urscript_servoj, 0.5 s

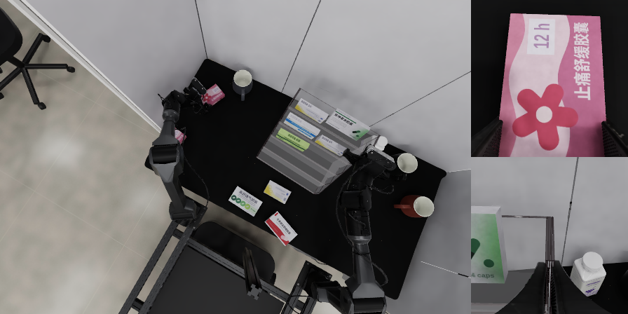R joints 29 97 -93 -51 43 59, 477 -159 313, 90 -8 -42, -9 -100 0, 2. L joints 31 120 -87 -40 46 80, 461 478 33, 52 -21 -83, -39 -92 -1, 62. Camera 136 145 1065, 15 8 -98, 47 -88 0
servoj([0.5015, 1.6984, -1.6238, -0.8952, 0.7481, 1.0273]) # right
rq_move(249) # right
servoj([0.5413, 2.1023, -1.5203, -0.7006, 0.8015, 1.4000]) # left
rq_move(98) # left

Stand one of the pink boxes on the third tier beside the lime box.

rq_move(255) # right
servoj([0.3726, 1.5619, -1.1740, -0.4535, 0.7579, 1.4057]) # left
rq_move(140) # left
